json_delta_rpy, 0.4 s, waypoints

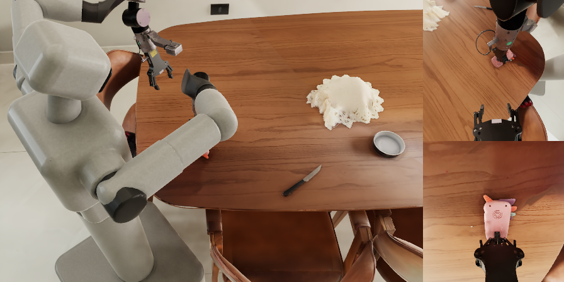R 422 63 31, 1 4 -100, -76 65 2, 0. L 404 264 157, 8 -33 -94, -97 -25 0, 70. Camera -85 -644 1162, 37 46 -81, 78 -62 0

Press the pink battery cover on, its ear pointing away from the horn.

{"right": {"position": {"x": -0.8, "y": -0.1, "z": 18.6}, "rotation": {"roll": -0.3, "pitch": 0.0, "yaw": 0.0}}, "left": {"position": {"x": -0.2, "y": -0.1, "z": -0.1}, "rotation": {"roll": 0.0, "pitch": 0.0, "yaw": -0.1}, "grip": 1.00}}
